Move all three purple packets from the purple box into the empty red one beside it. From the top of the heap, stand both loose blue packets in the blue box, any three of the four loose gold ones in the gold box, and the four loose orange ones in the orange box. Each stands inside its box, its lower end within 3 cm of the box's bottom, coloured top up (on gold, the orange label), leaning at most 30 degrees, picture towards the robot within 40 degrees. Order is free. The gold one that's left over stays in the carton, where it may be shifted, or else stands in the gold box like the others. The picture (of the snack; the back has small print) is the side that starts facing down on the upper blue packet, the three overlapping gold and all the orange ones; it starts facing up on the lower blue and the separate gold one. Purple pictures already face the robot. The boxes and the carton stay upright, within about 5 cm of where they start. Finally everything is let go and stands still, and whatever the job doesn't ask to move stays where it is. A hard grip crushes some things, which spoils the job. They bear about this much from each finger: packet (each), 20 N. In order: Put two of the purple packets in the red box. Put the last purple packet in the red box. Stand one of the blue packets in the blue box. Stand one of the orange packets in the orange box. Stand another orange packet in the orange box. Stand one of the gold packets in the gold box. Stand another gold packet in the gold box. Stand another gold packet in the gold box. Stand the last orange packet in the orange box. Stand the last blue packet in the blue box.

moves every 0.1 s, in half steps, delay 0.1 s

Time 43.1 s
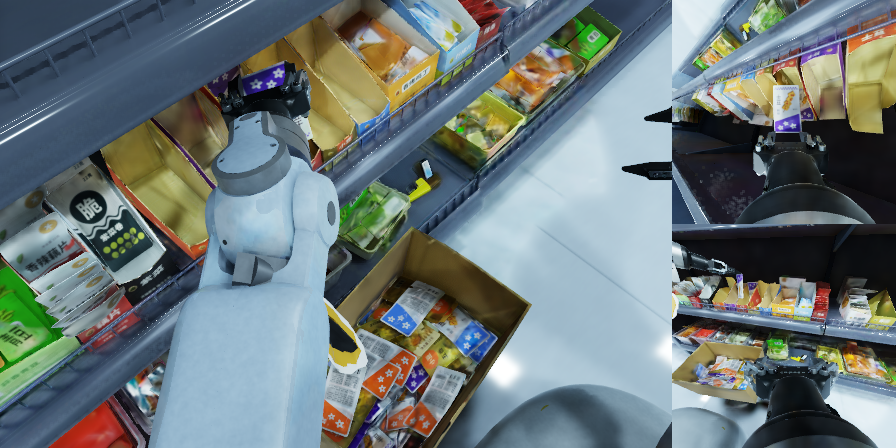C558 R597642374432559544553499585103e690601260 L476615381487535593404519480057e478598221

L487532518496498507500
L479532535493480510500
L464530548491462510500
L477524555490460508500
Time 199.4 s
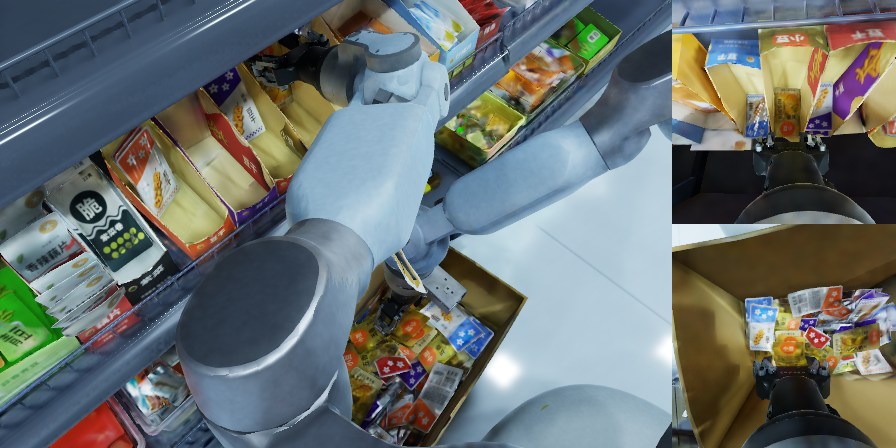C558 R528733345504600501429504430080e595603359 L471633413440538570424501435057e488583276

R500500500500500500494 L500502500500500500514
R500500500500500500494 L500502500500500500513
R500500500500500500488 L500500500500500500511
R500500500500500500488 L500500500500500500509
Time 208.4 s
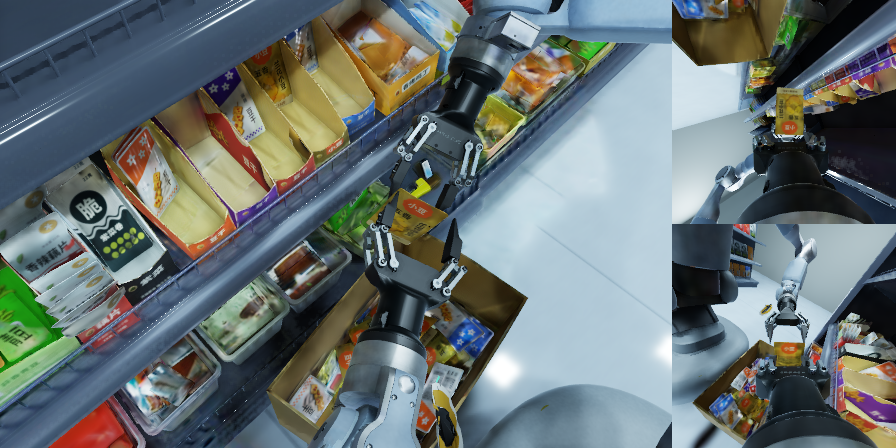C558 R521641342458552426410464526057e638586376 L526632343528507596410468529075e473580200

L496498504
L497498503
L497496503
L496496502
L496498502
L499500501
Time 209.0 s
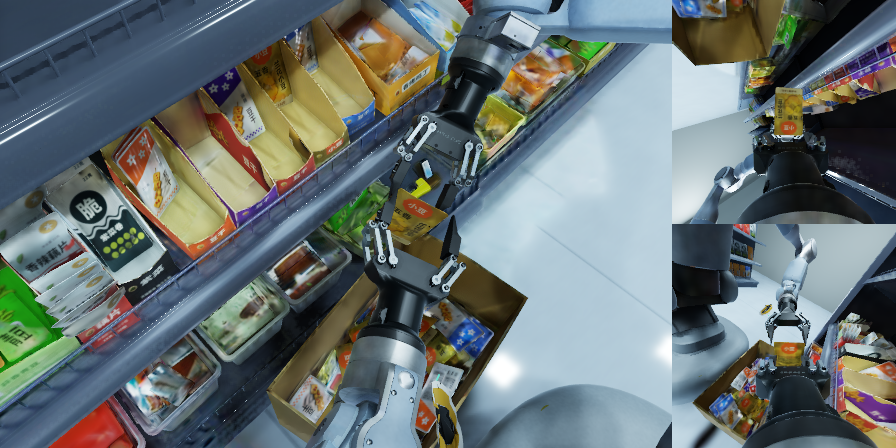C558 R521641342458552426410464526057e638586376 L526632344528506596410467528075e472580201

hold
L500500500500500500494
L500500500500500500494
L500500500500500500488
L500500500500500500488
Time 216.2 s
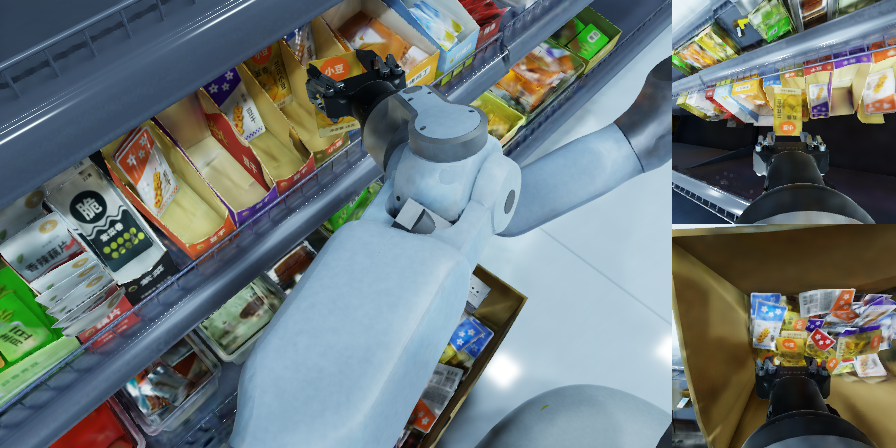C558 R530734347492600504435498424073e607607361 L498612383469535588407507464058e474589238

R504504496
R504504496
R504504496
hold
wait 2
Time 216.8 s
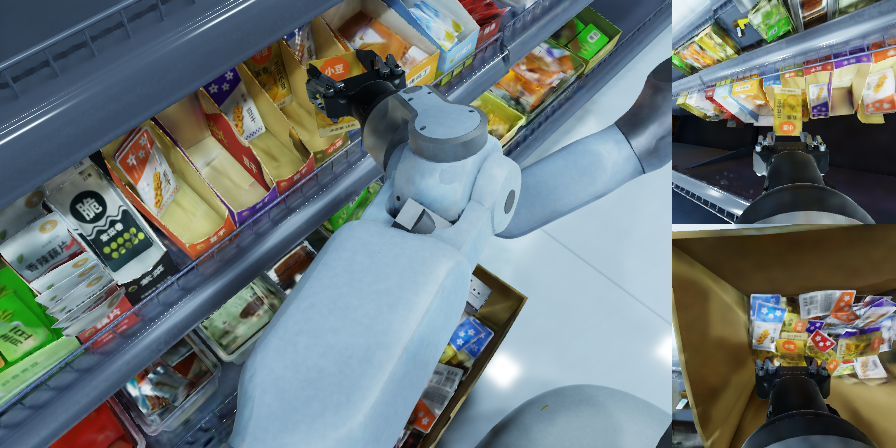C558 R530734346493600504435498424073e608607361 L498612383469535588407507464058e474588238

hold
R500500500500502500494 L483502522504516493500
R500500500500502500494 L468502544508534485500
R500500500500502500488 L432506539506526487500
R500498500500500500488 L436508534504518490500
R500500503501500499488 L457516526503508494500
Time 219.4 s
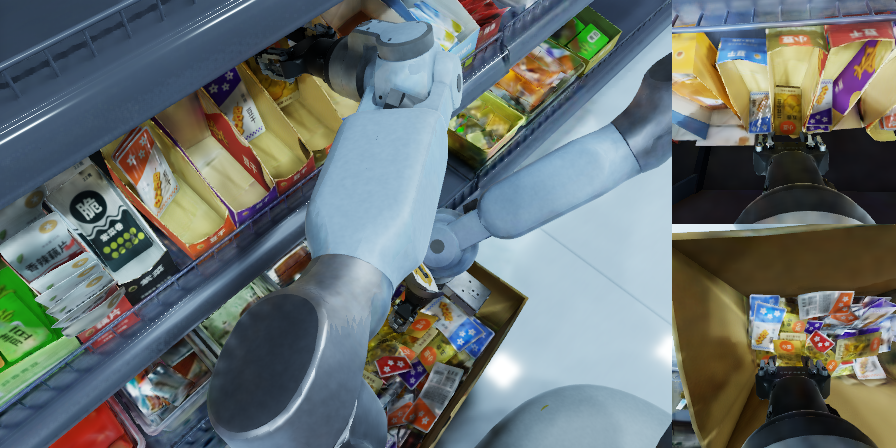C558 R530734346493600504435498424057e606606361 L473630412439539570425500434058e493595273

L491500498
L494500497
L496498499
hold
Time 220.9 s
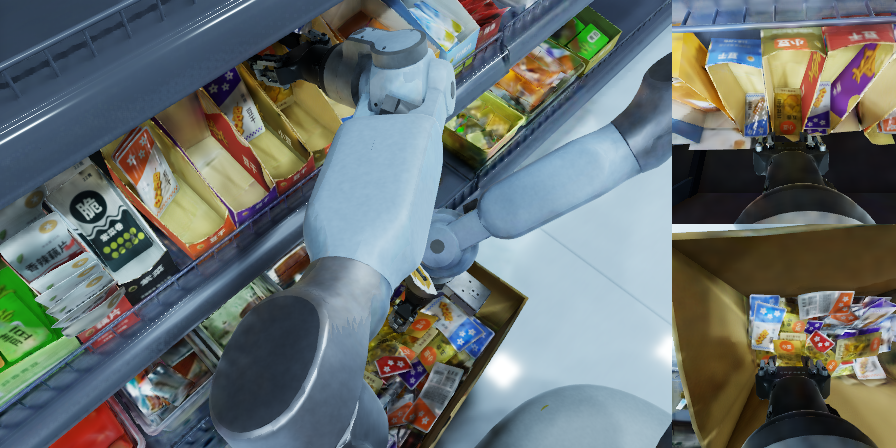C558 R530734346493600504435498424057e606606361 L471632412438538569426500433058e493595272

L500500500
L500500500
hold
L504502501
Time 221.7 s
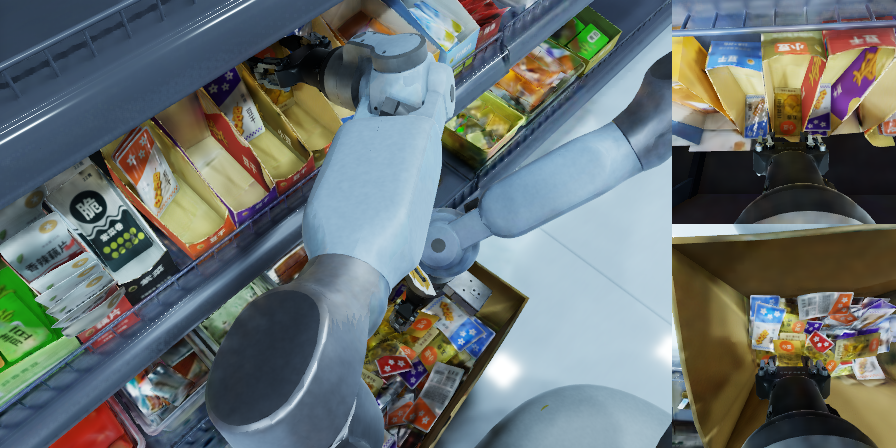C558 R532732347494600505435500424057e607605362 L471633412438538569426500433061e493594273

R488432486 L499482504500500500507
R483416477495500506500 L497476506500500500507
R490408478493502507500 L496472507
R510408468482514514500 L513474485
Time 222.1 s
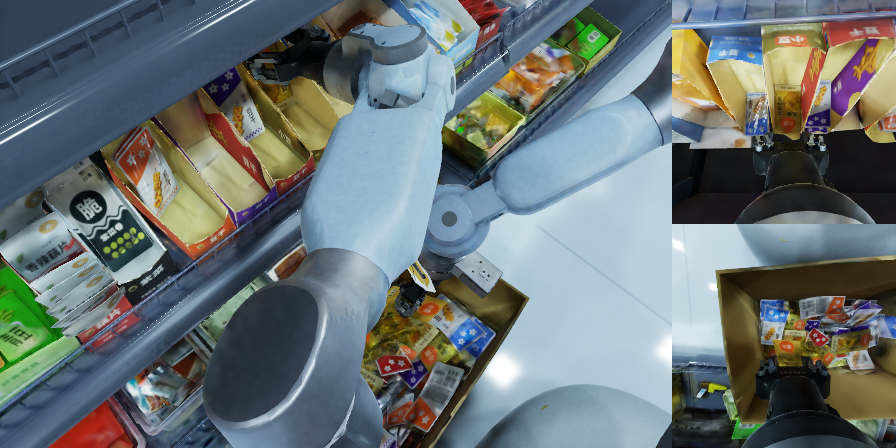C558 R533720348494600505433500426057e613600367 L471630412438538569425500433070e492593273

R528414458471526520500 L531476466
R538422459466534523500 L555482445e477502469
R535426453464534524500e629482504 L570488432e480508463
R525428455463534523500e619484494 L578488423500506500500
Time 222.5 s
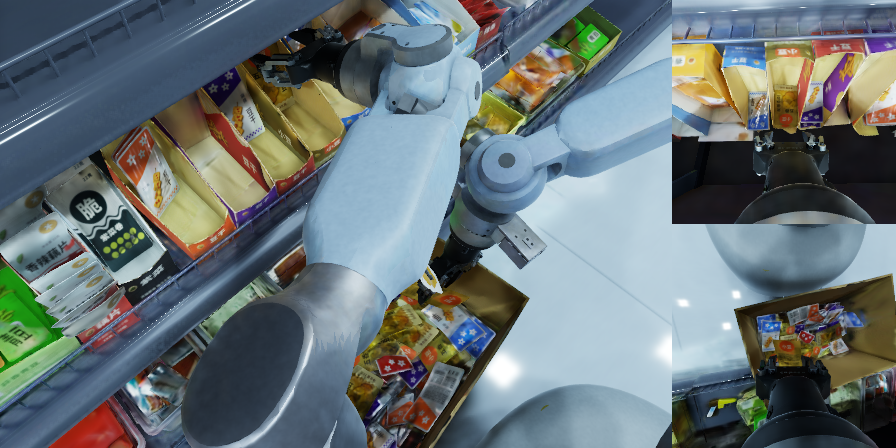C558 R540704345482598490421479443057e632594373 L477626404437538568426499432070e489593268

R518430460463534520500 L581488420500510500500
R496430472463534517500 L564490412499528504500
R482430481461534513500 L552492407496544507500
R453426498459532506500 L536492398493548510500
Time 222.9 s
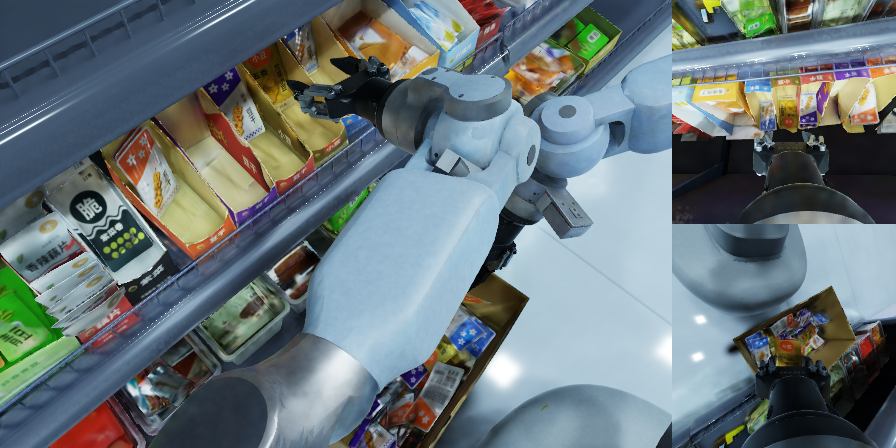C558 R543691340466590472413459473057e650590372 L490624388446538575418497443070e482593254

R432422509456530501500 L549486401496550510500
R418412522456524498500 L552480401502550510500e462454349
R419406526457520496500e448514507 L553484397502548510500e477452347
R428398526457516496500e449514505 L557492398506544508500
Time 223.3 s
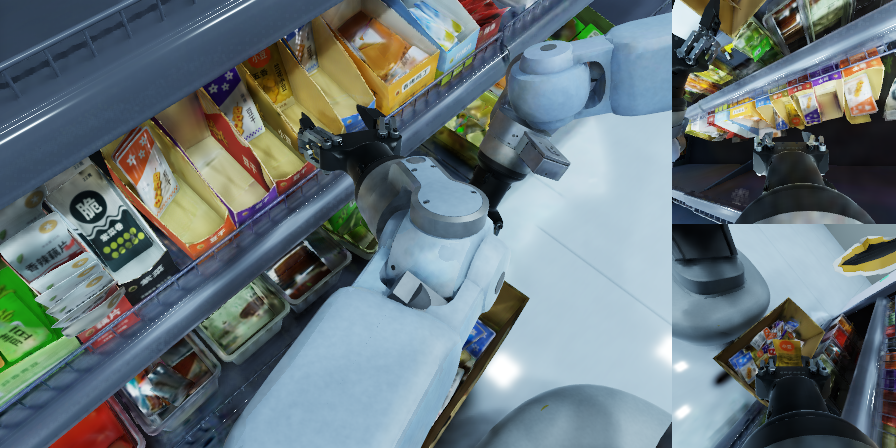C558 R532675341461579453410458504057e648589373 L498622368473536589404489475070e471584225

R439392520455514496500 L560490401509542508500
R454386518456512498500 L565500405512540508500
R465382514457510499500 L566500409517538510500
R478428507475506501500 L573526417522536512500
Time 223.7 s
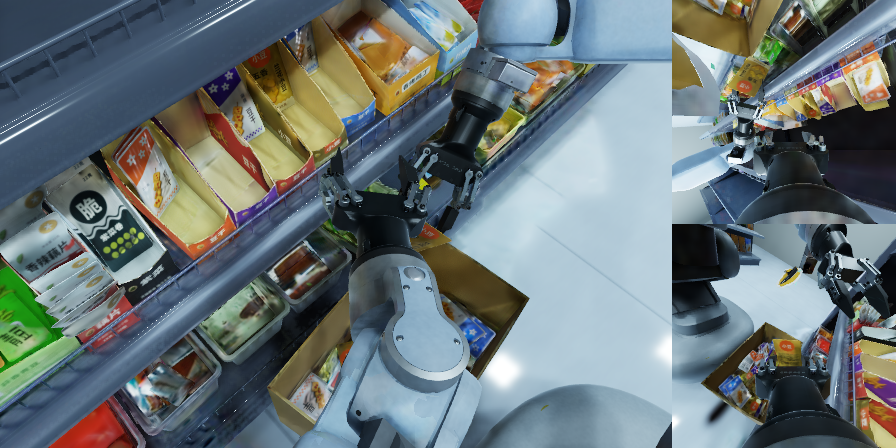C558 R523654344459562433409467525057e640589374 L510619349499526597402482504070e472575200

R483476504493502502500 L573546426526534513500e526514445
R491494492 L551586449518534513500e517532481
R492492490 L524614468508532512500
R492492490 L499574489503516508500
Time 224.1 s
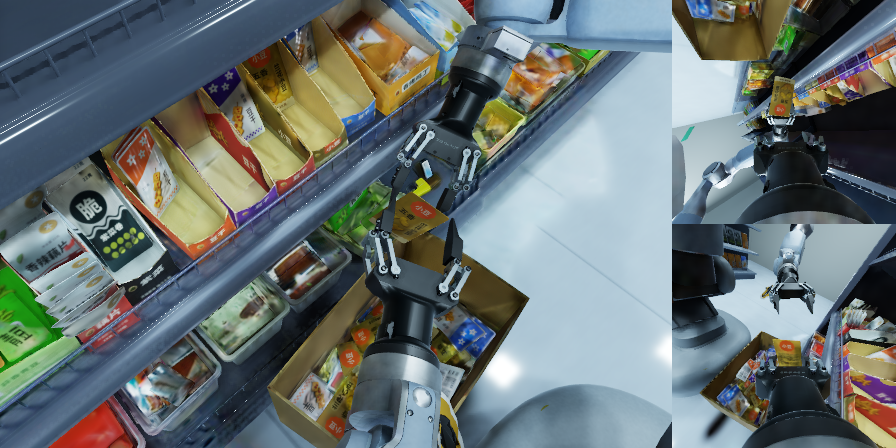C558 R522649346458558430409469529057e638589375 L524628337524511597408471526070e475576190

R492492490 L493534496
R494494492
R496496496
hold
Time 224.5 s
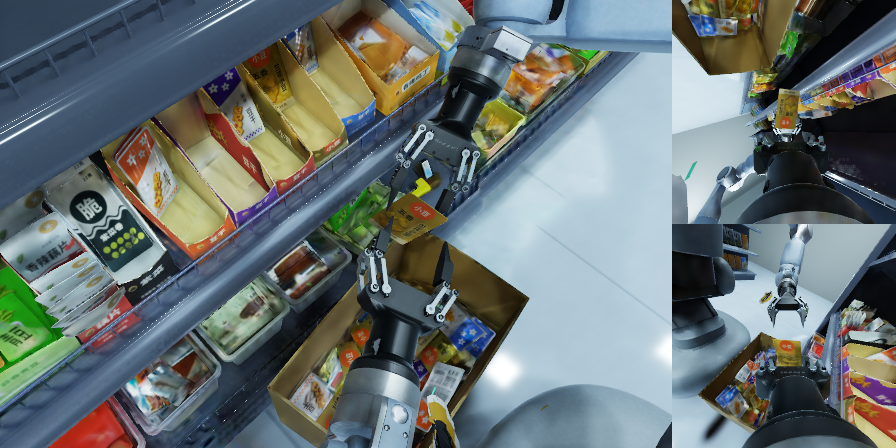C558 R521648345458557430410468529057e638589375 L524635336527511596410468530070e475579192

hold
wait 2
L500500500500500500507
L500500500500500500507
L500500500500500500505
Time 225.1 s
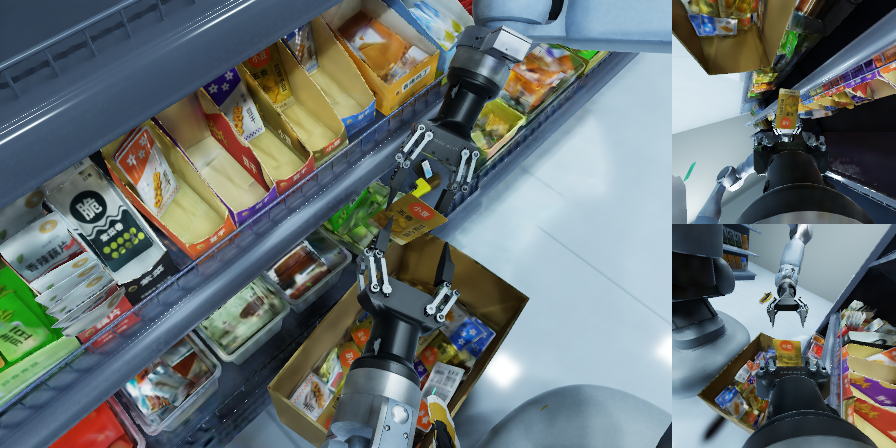C558 R521648345458557430410468529057e638589375 L524635336527511596410468530073e475579192

hold
hold
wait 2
L509504517503500506500
L517508532506500514500
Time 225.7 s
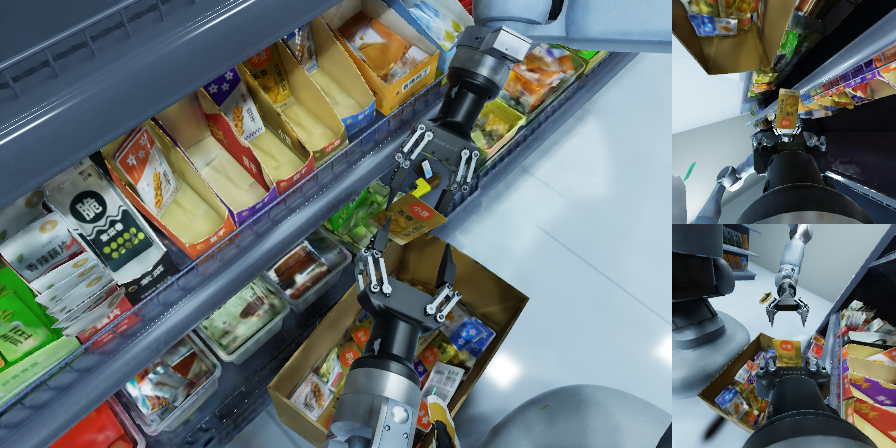C558 R521648345458557430410468529057e638589375 L524635336527511596410467529076e475579193

L515508525505500510500
L509508519503500506500
L507508522500500506500
L510506525500500506500
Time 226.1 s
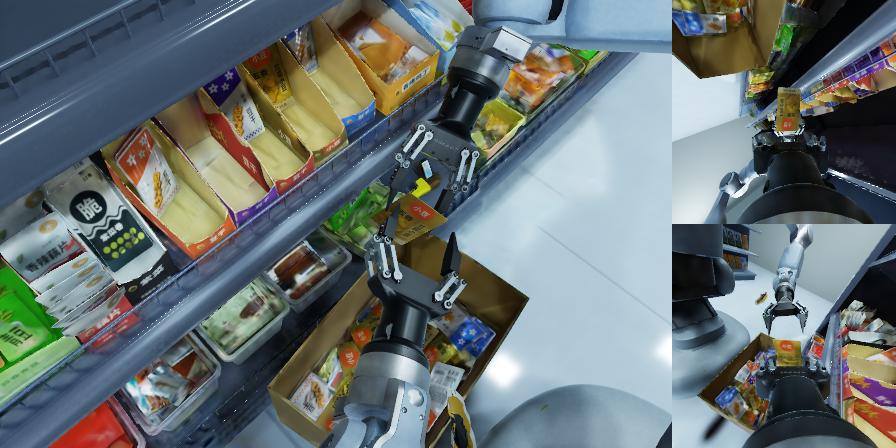C558 R521648345458557430410468529057e638589375 L527637341527509596412461528076e475583197

L505502515
L502502513
L501502511
L501500514e493496523
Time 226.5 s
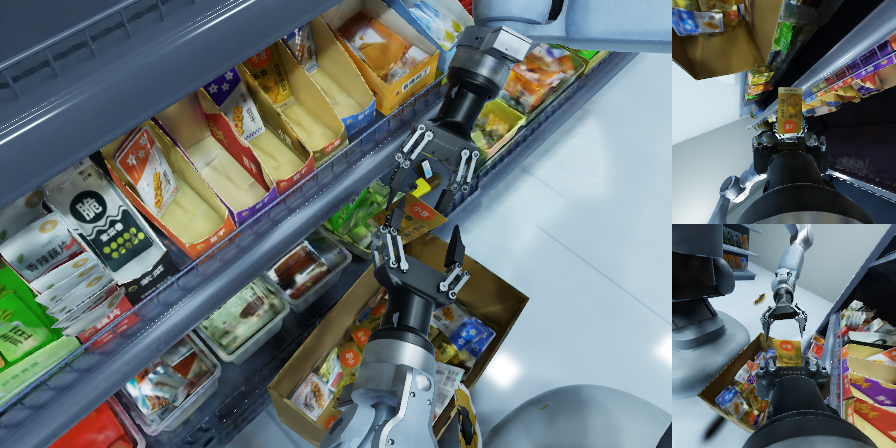C558 R521648345458557430410468529057e638589375 L529637344527510596413459528076e475585201

L501500514e491494524
L502502513
L503502511
L500502508
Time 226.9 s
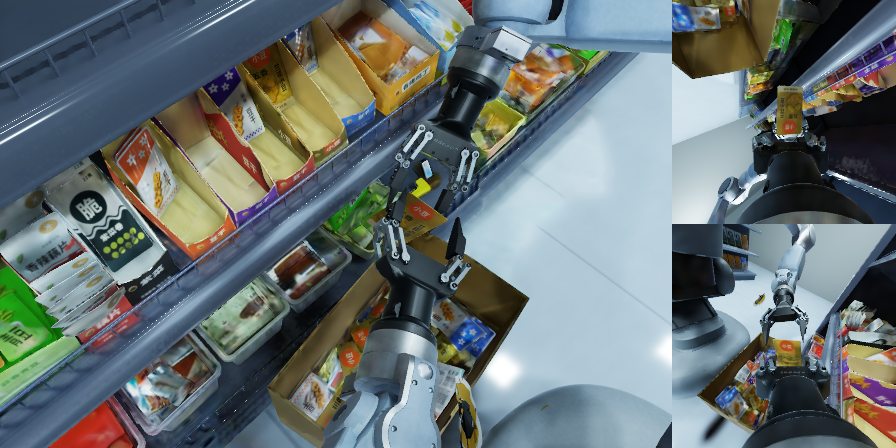C558 R521648345458557430410468529057e638589375 L529637347527509596413459528076e474585204

L499500504
hold
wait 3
L500502500501500501494
L500502500501500501494
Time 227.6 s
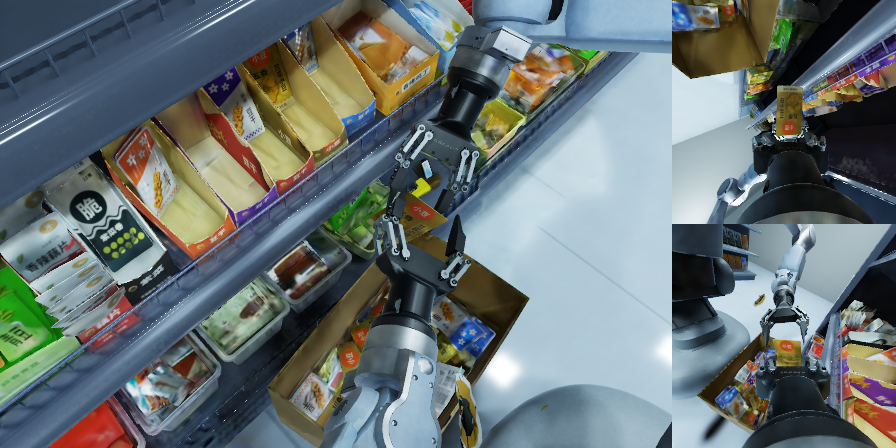C558 R521648345458557430410468529057e638589375 L529637348527509596413459528076e474585205

L501502499500500500488
L503500500500500500488
L501500499500500500488
L501500499500500500488
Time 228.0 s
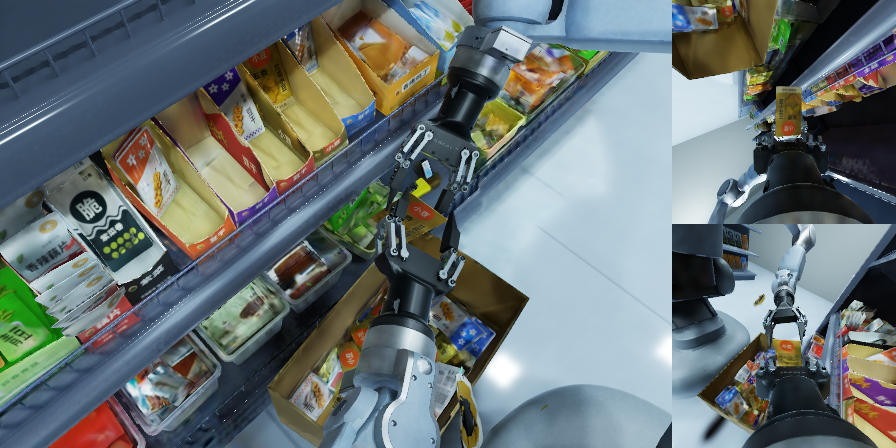C558 R521648345458557430410468529057e638589375 L529637348526509596413458528063e474585205

L503500500500500500491
L504500498500500500495
hold
hold
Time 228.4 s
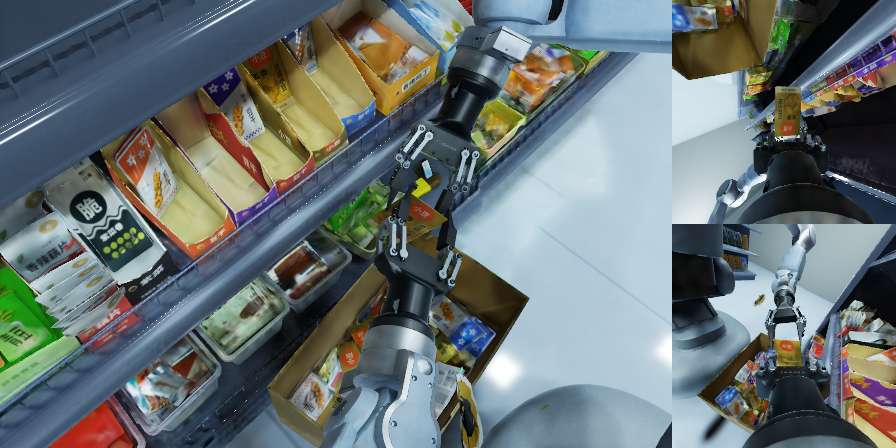C558 R521648345458557429410468528057e638589375 L528637348526509596413458527056e474585205

hold
L503500500500502500506
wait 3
R500500500500502500514 L503500500500500500504
R500500500500502500514
R500500500500500500510
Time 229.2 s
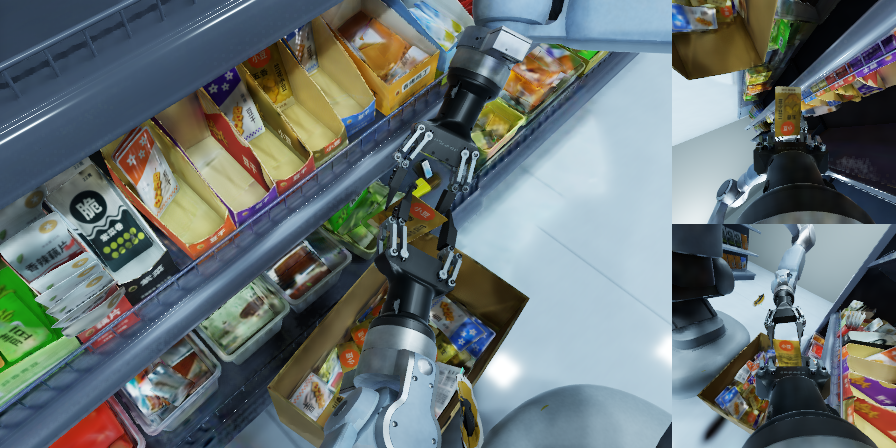C558 R521648345457557430410468529064e638589375 L529637348526509596413458527056e474585205

hold
L496500502
L496500502
L496500502
R509490511 L496500502
R517480523
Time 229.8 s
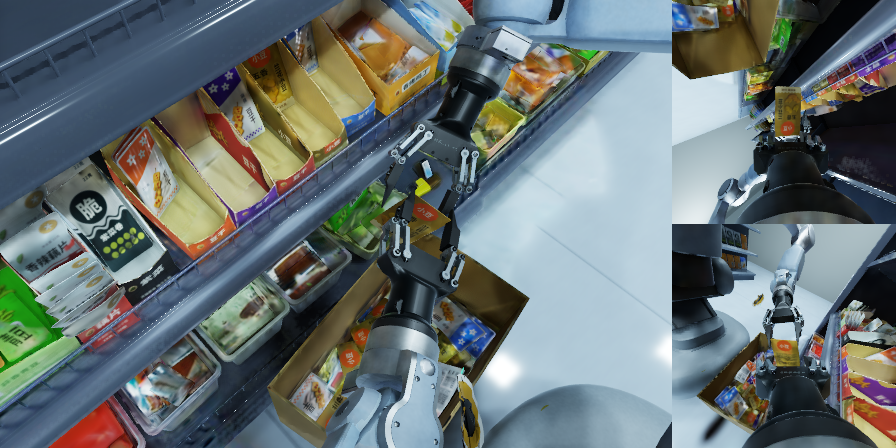C558 R521647345458557430410468529070e638589375 L530637348526509596413458528056e474586205

R520472537
R519470542
R524494533503504494500 Le493488510
R531516523504506487500e520472508 Le492486512
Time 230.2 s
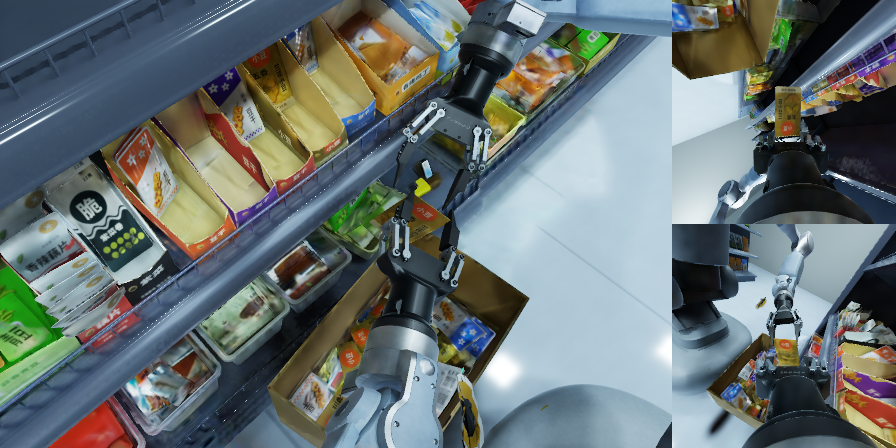C558 R525643351458557430410469529070e641586376 L529638348526509596413458527056e474585205

R531558490506510478500e516484504 L473462508498488485500
R522590466507512471500 L444424517496472466500
R523604445506510470500 L439402537491466465500
R523606445506510470500 L449402551484466470500
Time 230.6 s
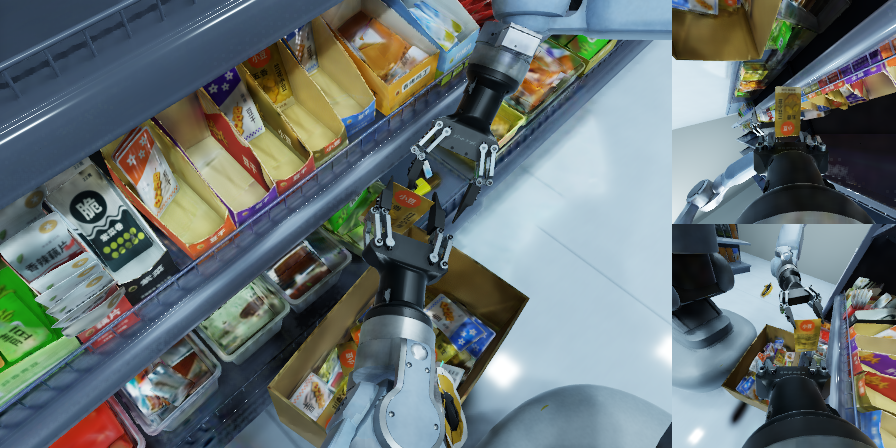C558 R530655350462567436408482536070e643585376 L521630351514511598405473516056e472582205

R524604446506510470500 L455406570482466478500
R524604446506512470500 L463412582481466483500
R523604448506512470500 L461432594484464482500e501534609
R523604448506510470500e474550479 L455446600486460482500e513546625
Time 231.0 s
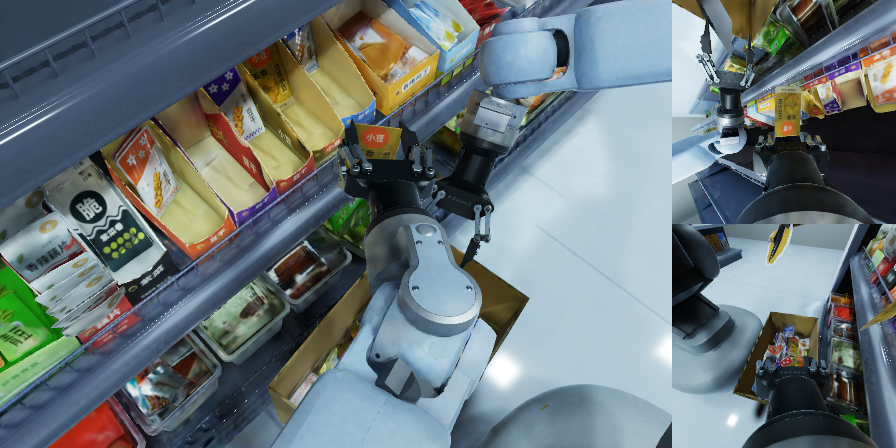C558 R534676340472577442410500544070e640590374 L510616365490526596401491493056e471582216

R523604448506512470500e470554473 L444480600490456475500
R523604451504514469500 L438494601497456473500
R523606454507512469500 L455504559498472485500
R523608454507512469500 L483504519498490496500
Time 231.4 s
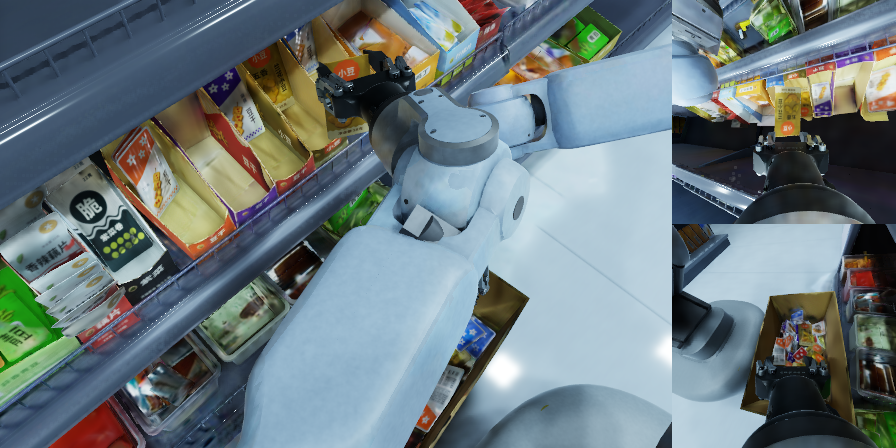C558 R538697331484584448416517552070e633599369 L500611383470534589406507465056e475591238

R526606453506512470500 L496504499
R526608456507512469500
R519566474505508480500e473538467
R510524492503502494500e496518483
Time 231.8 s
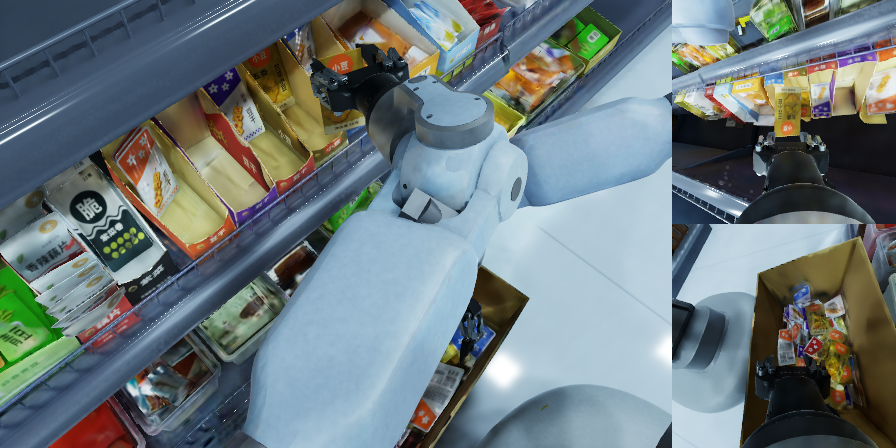C558 R542717321498588452425530559070e624607364 L498612385468535588408508463056e476592241

R502502507
R502502504
hold
hold
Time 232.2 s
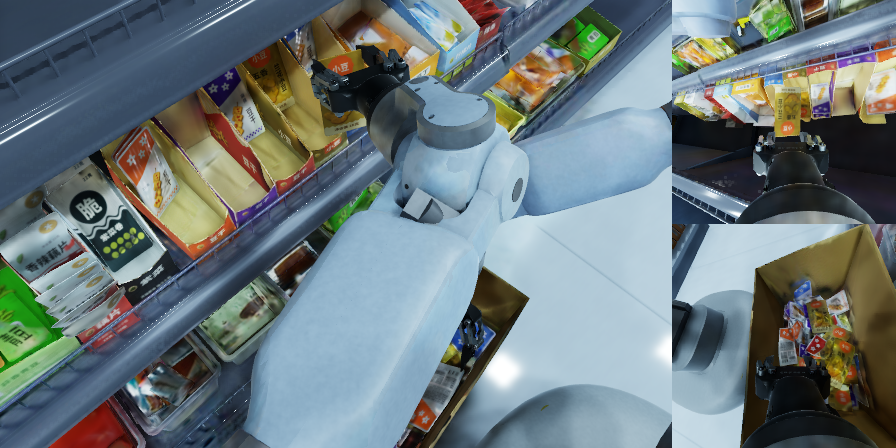C558 R542718321499588453426531560070e623609362 L499612385467535588407507463056e476591241

hold
R501504499500500500494
R503508494500500500494
R504510490500500500488
R504510490500500500488
R502510489499500499488
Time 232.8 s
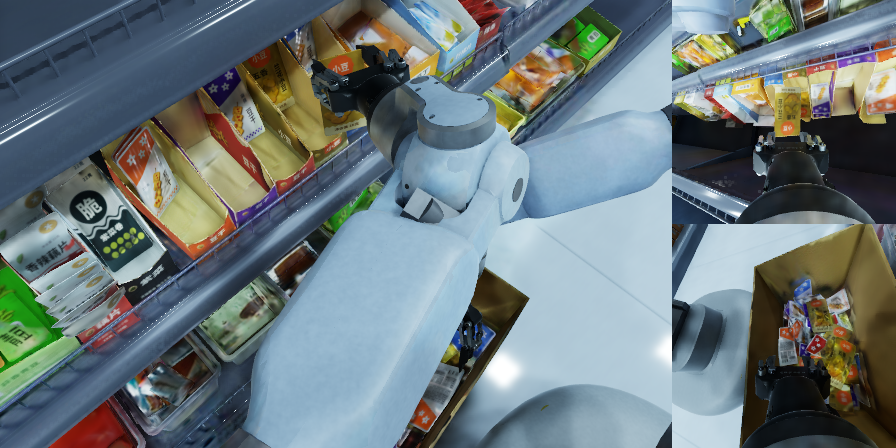C558 R543719321498588453426530561060e624610361 L499612385467535588407507463056e476591241

R502510489499500499488
R505510488500500500488
R505510488500500500488
R506508487500498500490
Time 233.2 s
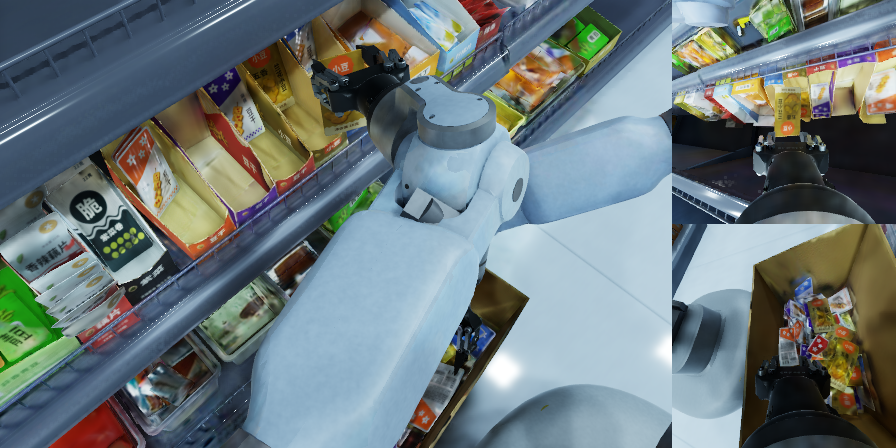C558 R543721319498588453427531561044e623611360 L499612385467535588407507463056e476591241

R504510490500498500494
R504510487
R504510487
R505510488
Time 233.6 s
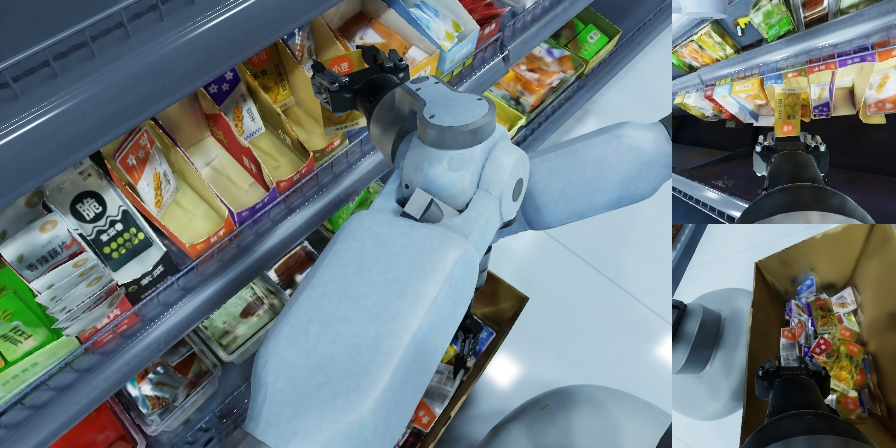C558 R544723317498588453426531560037e624612360 L499612385467535588407507463056e476591241

R504510490
R504510490
R501512490
R501514490
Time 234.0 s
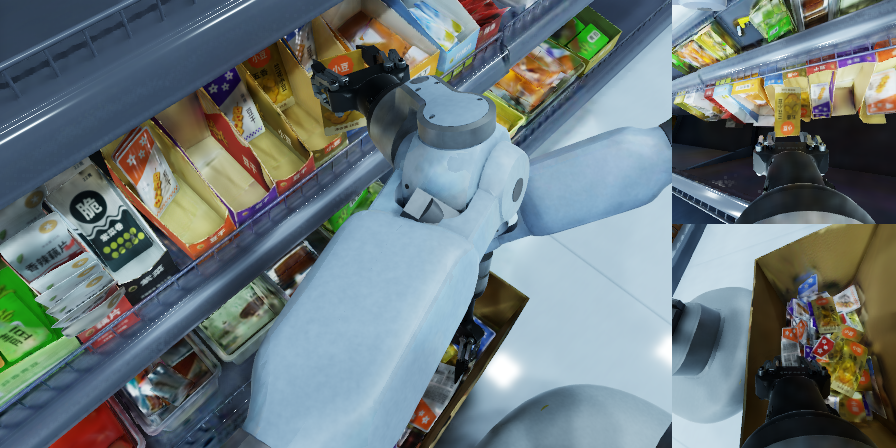C558 R544725316498588453426531560037e624613359 L499612385467535588407507463056e476591241

R501512490
R502512491
R502512491
R502512491
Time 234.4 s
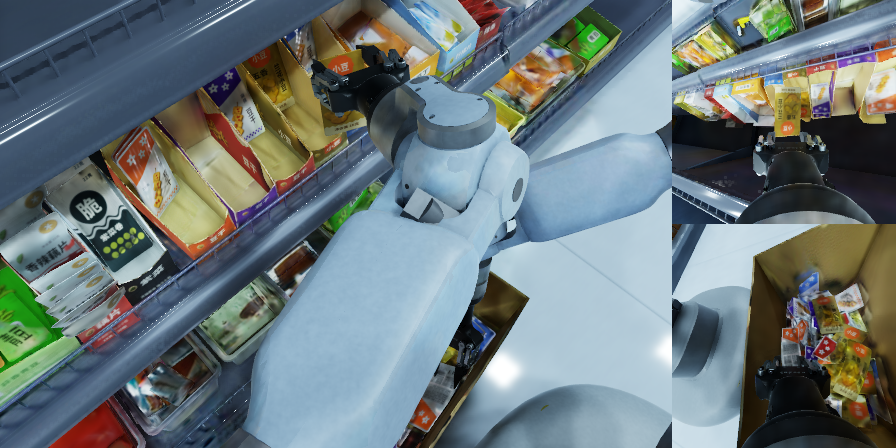C558 R544727315498588453426531560037e623614358 L499612385467535588407507463056e476591241

R502512491
R501512490
R501512490
R502514491
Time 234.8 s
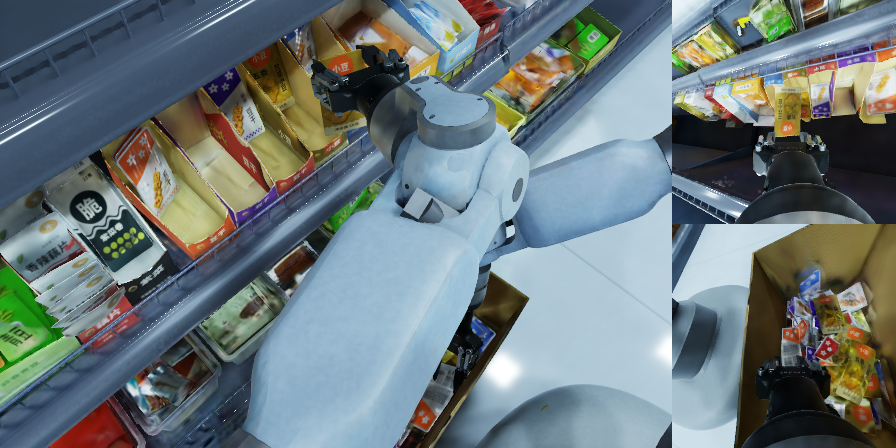C558 R544729314498588453426531560037e622615357 L499612385467535588407507463056e476591241

R501514493
R501512493
R500500500
hold
